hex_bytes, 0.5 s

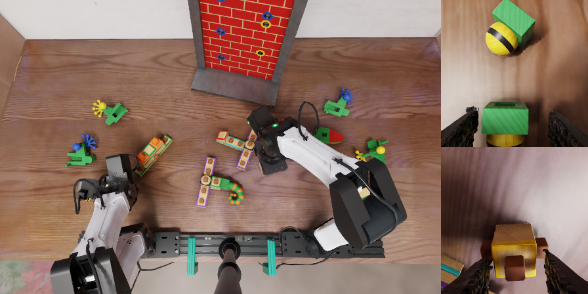R 137 828 240, 0 100 -2, 28 -2 -96, 39. L -358 848 146, -59 80 10, 11 -4 99, 50. Camera 873, -1 94 34, 100 1 0

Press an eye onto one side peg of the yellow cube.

8038047FC8008008009317FF7FE8367F87FD7FE752
